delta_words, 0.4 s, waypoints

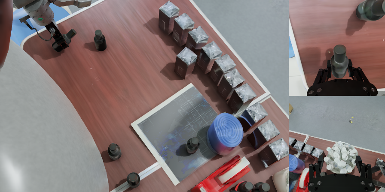R 366 659 62, 54 57 62, 74 2 -67, 69. L -259 925 568, 13 99 7, 49 0 -87, 33. Camera 974, 0 93 38, 100 0 0

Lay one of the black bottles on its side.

L right 10 down 9 away 6 tipnear 8 ccw 4 tipleft 14 close 33
